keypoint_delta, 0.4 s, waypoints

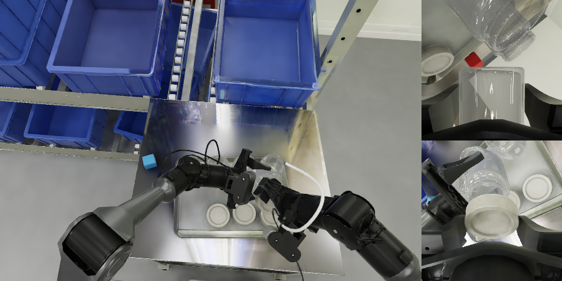R 149 607 164, -32 88 35, 73 46 -50, 72. L 143 683 242, 89 45 7, 25 -60 76, 74. Camera 819, 1 88 48, 100 -1 0

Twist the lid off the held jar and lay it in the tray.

R487488472512505498473494492 L480494501496508490511482510
